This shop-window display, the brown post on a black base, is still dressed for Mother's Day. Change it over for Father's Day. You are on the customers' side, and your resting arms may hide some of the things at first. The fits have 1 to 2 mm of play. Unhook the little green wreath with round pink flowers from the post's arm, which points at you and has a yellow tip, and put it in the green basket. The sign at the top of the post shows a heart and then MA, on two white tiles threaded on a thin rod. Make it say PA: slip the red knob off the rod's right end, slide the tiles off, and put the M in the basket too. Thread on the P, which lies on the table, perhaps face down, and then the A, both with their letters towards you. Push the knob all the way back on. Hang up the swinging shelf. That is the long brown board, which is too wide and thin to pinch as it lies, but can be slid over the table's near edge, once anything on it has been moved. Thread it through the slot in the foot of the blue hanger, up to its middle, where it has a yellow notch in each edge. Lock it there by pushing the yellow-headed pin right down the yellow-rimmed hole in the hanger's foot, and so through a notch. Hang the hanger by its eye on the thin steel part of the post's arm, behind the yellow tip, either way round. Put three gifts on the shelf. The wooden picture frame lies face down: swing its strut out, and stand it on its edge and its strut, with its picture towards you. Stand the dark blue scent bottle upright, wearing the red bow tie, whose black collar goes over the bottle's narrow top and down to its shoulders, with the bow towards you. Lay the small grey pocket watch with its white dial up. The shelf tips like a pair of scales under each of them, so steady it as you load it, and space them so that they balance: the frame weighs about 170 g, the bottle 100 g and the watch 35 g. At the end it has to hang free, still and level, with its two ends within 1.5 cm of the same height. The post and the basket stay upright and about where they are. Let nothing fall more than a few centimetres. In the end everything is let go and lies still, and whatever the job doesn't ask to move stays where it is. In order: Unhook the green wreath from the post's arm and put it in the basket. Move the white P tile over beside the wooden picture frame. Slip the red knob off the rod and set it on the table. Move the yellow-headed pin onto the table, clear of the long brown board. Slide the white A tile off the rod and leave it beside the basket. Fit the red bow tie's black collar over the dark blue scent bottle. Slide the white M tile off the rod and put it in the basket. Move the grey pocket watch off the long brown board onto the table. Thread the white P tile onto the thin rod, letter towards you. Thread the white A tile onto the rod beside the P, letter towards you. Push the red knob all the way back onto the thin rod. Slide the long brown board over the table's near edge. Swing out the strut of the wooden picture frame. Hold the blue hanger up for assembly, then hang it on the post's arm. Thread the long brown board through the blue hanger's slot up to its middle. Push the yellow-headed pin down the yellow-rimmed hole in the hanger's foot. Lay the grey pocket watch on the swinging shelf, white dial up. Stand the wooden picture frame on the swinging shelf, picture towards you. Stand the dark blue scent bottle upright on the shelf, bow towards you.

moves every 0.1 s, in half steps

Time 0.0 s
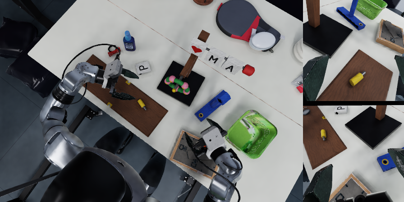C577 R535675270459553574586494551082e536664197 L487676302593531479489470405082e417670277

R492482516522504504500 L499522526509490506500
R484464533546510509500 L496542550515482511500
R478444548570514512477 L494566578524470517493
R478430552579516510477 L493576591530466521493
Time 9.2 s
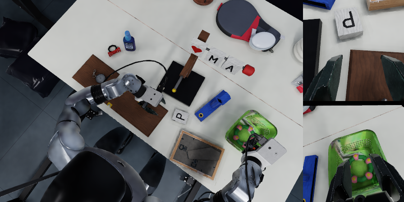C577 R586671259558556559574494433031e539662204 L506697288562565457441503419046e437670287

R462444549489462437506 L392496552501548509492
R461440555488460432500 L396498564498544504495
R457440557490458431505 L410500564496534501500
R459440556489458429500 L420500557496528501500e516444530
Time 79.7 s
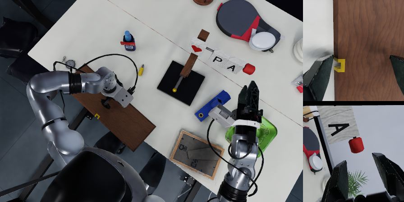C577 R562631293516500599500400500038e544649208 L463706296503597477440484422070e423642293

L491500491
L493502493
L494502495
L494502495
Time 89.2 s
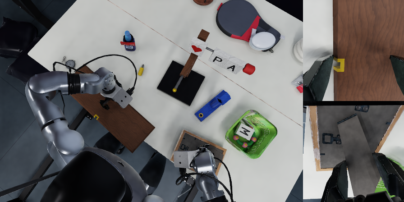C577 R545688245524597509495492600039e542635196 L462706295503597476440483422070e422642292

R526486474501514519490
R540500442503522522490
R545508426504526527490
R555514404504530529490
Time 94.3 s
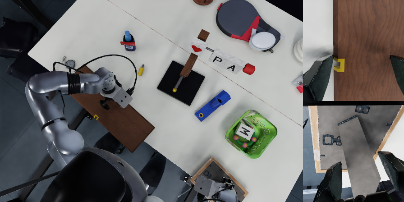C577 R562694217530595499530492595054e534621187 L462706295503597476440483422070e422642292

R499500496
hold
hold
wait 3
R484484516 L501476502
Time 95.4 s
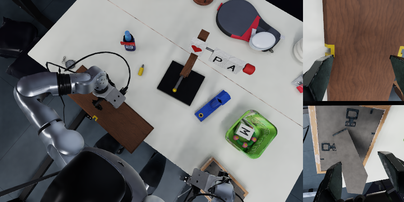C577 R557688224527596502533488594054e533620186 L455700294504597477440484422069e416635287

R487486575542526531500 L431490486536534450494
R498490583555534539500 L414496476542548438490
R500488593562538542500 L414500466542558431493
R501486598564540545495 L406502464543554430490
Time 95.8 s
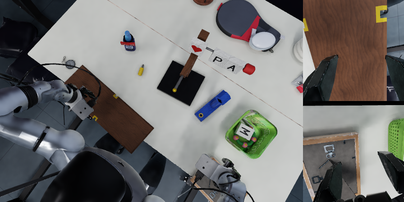C577 R556687238508596528555472578053e536624188 L438701292533594500425526439057e407622272

R502486596564540545495 L398506450540548435493
R504484598564540545495 L416508454543526440490
R508480597565542542500 L429510459543510447493
R508480597564542545500 L473508475551488447490
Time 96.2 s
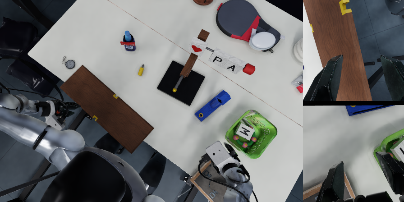C577 R556686254496580560580466550048e540631191 L427703287567573517436567462045e406627273

R507478596566540544500 L495506486552474448494
R510476596566540544495 L504504495554460452491
R511474595565542542495 L506502501555454453493
R511472595566542544500 L512502503556454455500e449590418
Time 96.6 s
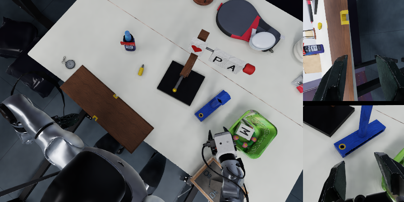C577 R556686270496551586596478518044e542641195 L427708279575546548466588468034e405647276

R516466594566542541500 L528488532567454450500
R518464583562538535500 L555480564577464445500
R519466572554534531500 L535482546563472458500
R517470542534520517500 L515484524537488476500
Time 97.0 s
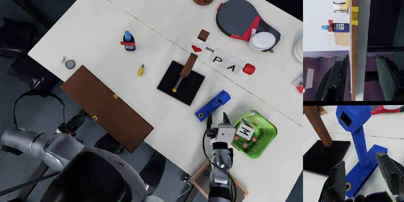C577 R557684284507523597600498493044e542653201 L433708284565505575497600495034e399660257

R510476520517510507500 L504488509517498490500
R509478506507504500500 L501488504506506498500
R501482509507500500500 L502492496
R499482508506500501500 L503496493
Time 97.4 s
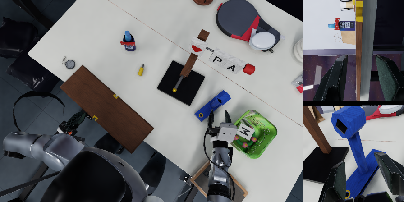C577 R558683285510520597599499490044e542655202 L433707286565501576498600501034e399661255

R499482508506500501500 L503496493
R497486507 L501496494
R499490506 L499498496
R501492504
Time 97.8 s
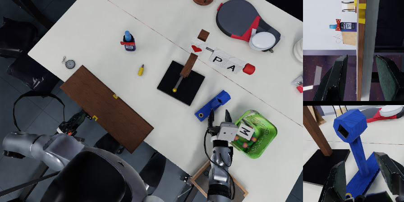C577 R558681285510518598599499490044e542654202 L433706285566500575499600501034e399661255

R500496503
hold
hold
hold
R503506528 L516500518498498501500
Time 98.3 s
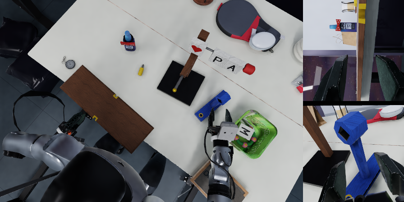C577 R558681286510517598599500490044e542655203 L433706285566500575499600500034e399661255

R505510555501500502500 L531500537494496502500
R511514556 L536498540496496501500
R511518539 L528498536
R510514517496500498460 L515500521500496500466e499502491
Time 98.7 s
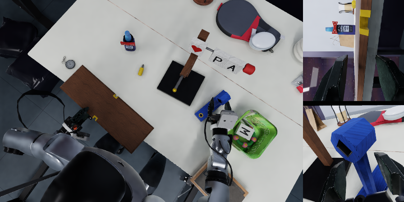C577 R559682296510516598599502489037e541658211 L438707290566503575498600498027e400661257

R506510505496500498460 L505498514500496500466e496500488
R502506499498500497471 L503496508502500499480
R500504500498500497480 L505502507498500501494
R500504500499498498480 L503504505498500501494
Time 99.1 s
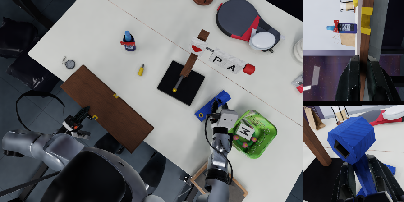C577 R559682296510516598599501489020e541659212 L438706291565501576499600499007e399660256

R499504498499498498480 L502504503498500501493
R499504498 L502502503
R499504498
R499504498
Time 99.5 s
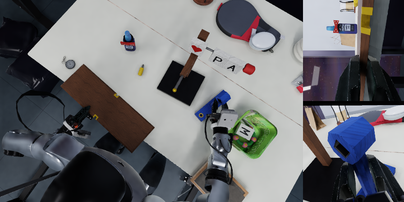C577 R559682296510516598599501490020e541658212 L439706292566501576499600499007e399660256

hold
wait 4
R497480500 L499482498
R494458499 L498460497
R476446497501494502490 L506446508
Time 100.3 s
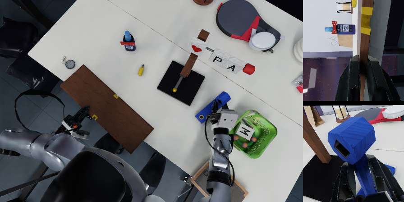C577 R559682295510520598600499490020e542657211 L438704291566506575496600496007e398657257

R463438497507490503490 L516438526507496495494
R436442489508484504490 L537432559512492489494e496474515
R421446482508482504490 L549432583512488489494e502482520
R401450472507478503490 L564428604513488488494
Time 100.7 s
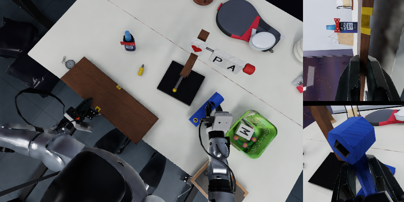C577 R549674291501520598600499500020e543651204 L443697300563509577494600493007e397652260

R390452470507474503490 L576422613515488490494
R389452471508474504490 L578434596515490490494
R393456473508476504490 L575448577515492490494
R406462481507480503490 L547462545513496491494
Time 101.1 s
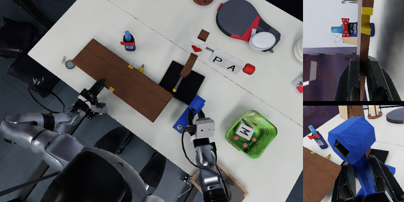C577 R531668286487519597599501513020e543646199 L456691316558506581497600495007e400655266

R417468490506484501490 L521470519513498494494
R433478509506490501490 L508472504513502494494
R440482523506494501490 L509466506516502491494
R465488520 L510466507515502490494
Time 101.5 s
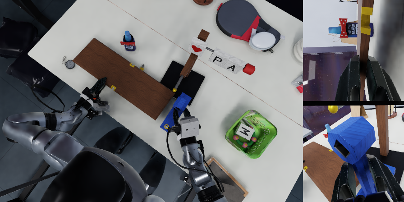C577 R519666287480518596598501520020e544647201 L456691317557507582496600494007e401656267

R486492508 L510464507515502490494
R498492501 L509470506511502492494
R497488502 L507478503508502494494
R497490502 L504488502
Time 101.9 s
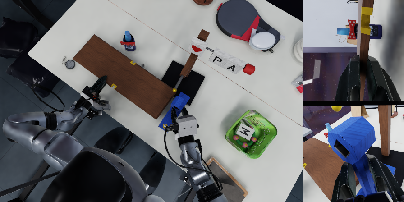C577 R519666287481519596598500519020e544648202 L457688317558501581499600499007e401656267

R497488502 L501494502
R497490502
R497490502
R498492501
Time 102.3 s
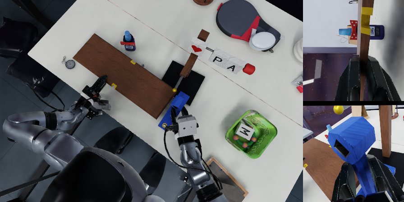C577 R518665287481517597598501520020e544648202 L458687317558500581500600500007e401656267

hold
hold
hold
hold
R501504504500500503490
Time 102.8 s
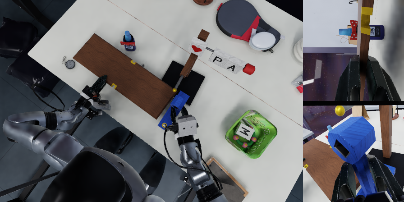C577 R518665287480517597598501520020e544648203 L458687317558500581500600500007e401656267

R503508508
R500508510
R496508508
R492506506
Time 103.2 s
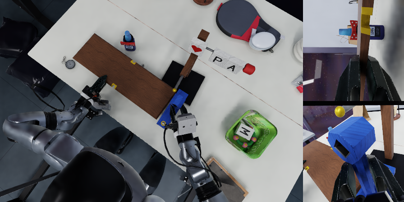C577 R517665289480516597598502520020e544649204 L458687317558500581500600500007e401656267

R493508505
R495506506
R496506508
R499504508
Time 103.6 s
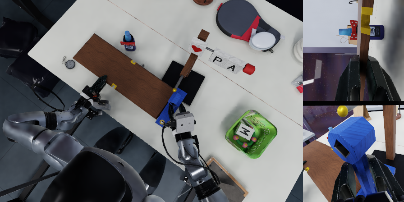C577 R516665290480516597598502520020e544650205 L458687317558500581500600500007e401656267

R500506507
R497506507
R493506507
R487504512496504501490
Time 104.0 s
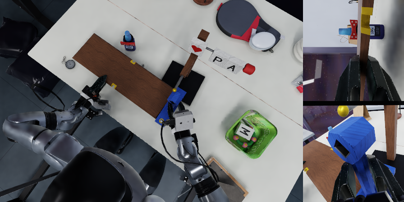C577 R516665292481517597598502519020e544651207 L457687318558500582499600500007e401656267

R479502515498506501490
R472500515498506501490
R470504514498506501490
R480504510
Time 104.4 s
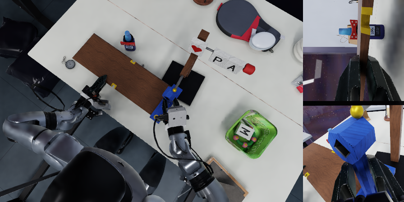C577 R512665294484516597599503515020e543653212 L457687318558500581499600500007e401656267

R490504503
R494504499
R496504498
R497504500
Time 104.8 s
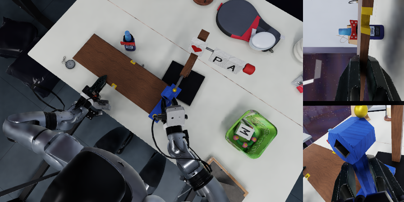C577 R511665295485517597599503515020e543654213 L458687317558501581499600500007e401656267

R497504500
R497504500
R497504500
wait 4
R483500514 L510500493
R465500527 L521500485
R455500537500498500490 L529500479
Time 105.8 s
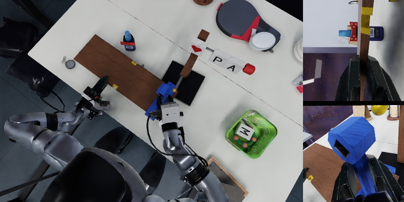C577 R506665298484517597599503516020e542655218 L459687316558500582499600500007e401658267

R452500536 L529500479
R458502535 L527500479
R462502532 L525500480
R465502530 L525500480
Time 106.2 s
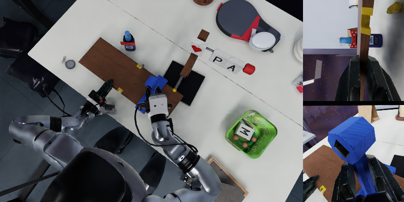C577 R498665304482517597598503517020e538658228 L464687313558500581499600500007e403661266

R468502528 L524502483
R463500531 L526500481
R458500535 L527500479
R456500539 L530500476
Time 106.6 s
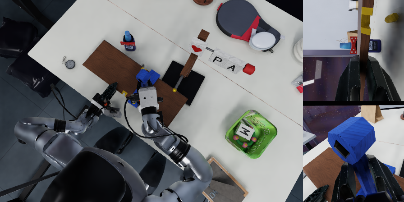C577 R491665309483517597599503517020e533660235 L468687310558501581499600500007e405665266

R456500539 L531500475
R474500526 L522498482
R495500513 L510500490
R502498503 L505498494
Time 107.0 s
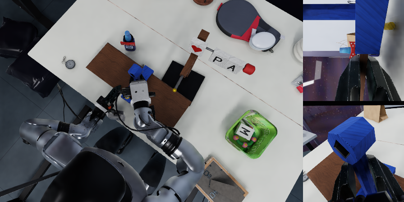C577 R485666313483518597599502517020e528660240 L471688308558501581499600500007e407668265

R502496503 L505498497
R501496502 L505496497
R501496502 L505496497
R501496502 L503496498
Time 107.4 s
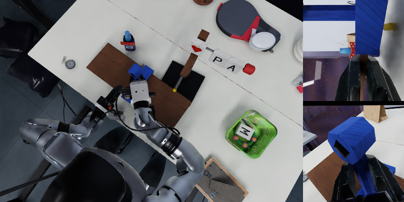C577 R486666313483517597599502517020e528660240 L471687308558501581499600500007e407668265

hold
hold
hold
L502500499499500498524
L502500499499500498524
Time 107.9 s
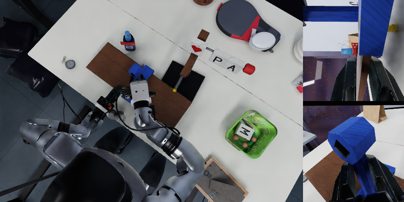C577 R486666313484518597599502516020e528660240 L472686307559499581501600501020e407668265

L500504500498500501517
R499494498 L496512501496498505500
R499494498 L496512501
R497494500 L496510501
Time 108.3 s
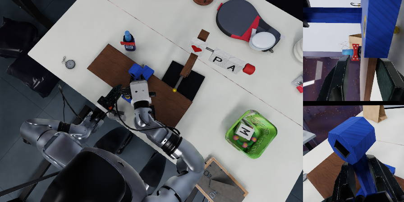C577 R486666313484518597599502516020e528660240 L472686307559499581501600501029e407668265

R498496501 L497508500
L497506500
L497504500
hold
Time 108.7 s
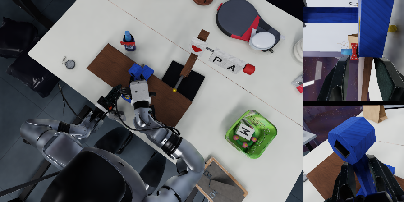C577 R486666313483517597599502516020e528660240 L472687307559500581500600500029e407668265

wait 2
R500496500 L492502489
R500492500 L483502480
R501484502 L479498471498500501500
R500480500497502500490 L482494471
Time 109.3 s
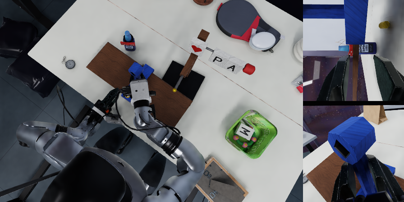C577 R486664314484517597599502516020e528659241 L468688304558503581498600498029e405667263

R501464502498504501490 L483492473500502500500
R504452502498508501490 L485494476
R505436504498510501490 L488492477501504502500
R506426505498510501490 L488494477
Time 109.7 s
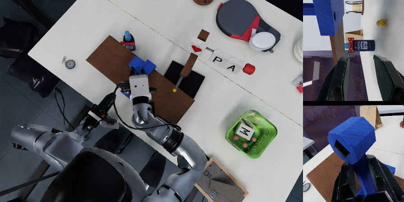C577 R487654315489516598599502511020e528654244 L465688300559504581497600497029e402664261

R508424501497510500490 L493494483502504506500
R513426498497512500490 L500496490500506507500
R520440490497512500490 L505498497499508513500
R524452483497510502490 L507500500498508514500
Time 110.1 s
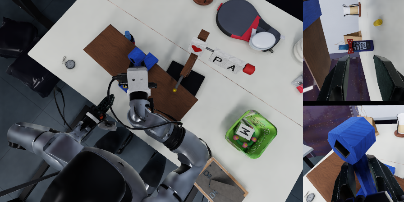C577 R489640314495516599600502505020e528646247 L465688299561508579490599497029e401661262

R529466475497508500490 L511500505496510518500
R532472470499508498490 L513502508495512521500
R533484464499506498490e519504482 L516502513496514525500
R531492461e519512479 L518504514495514528500
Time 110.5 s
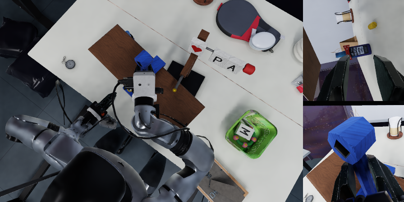C577 R494635309498516599600503501020e531644245 L467689301564519574476597496029e402658267

R527500466 L519504516495516531500e503472528
R525500473500504497490 L519506516493516532500e504470527
R522504472 L523502518495518531505
R528508470 L524500520495518531505
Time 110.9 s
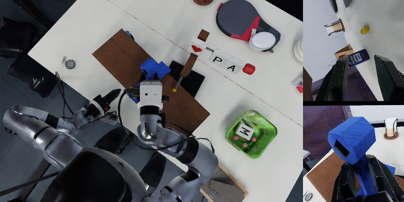C577 R498635303499514599600503500020e535646240 L470690304566535567456590496032e403652273

R537510462 L523504518493516532500
R542510455 L518508519492516533500
R553512447498496497490 L518508519493516535500
R557512445498494497490 L518508519493516535500
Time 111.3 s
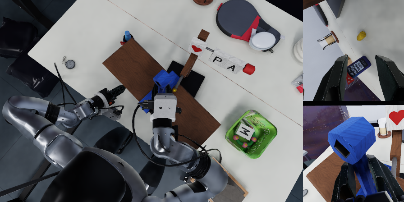C577 R507636295500515599600502499020e540647229 L474691307564550559439579498034e406646278

R561512444497492495490 L518508522493516535500
R559508448498488497490 L515510524493516535500
R564508449499488498490e507512389 L515510524493516535500
R568504451500488497490e495514393 L513508522494516536500
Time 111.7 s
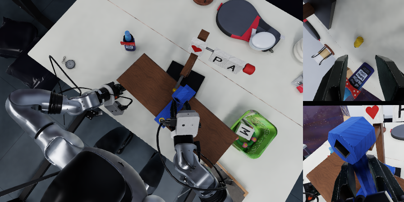C577 R519639286494518598600501505020e544649210 L477693311557565550424565502034e409644282

R568498454502490496490 L515508524494516536500
R569496456502492496490 L513506525494514536500
R564494462503494498490 L513506528493514535505
R558492468503496498490 L511506526493514535505
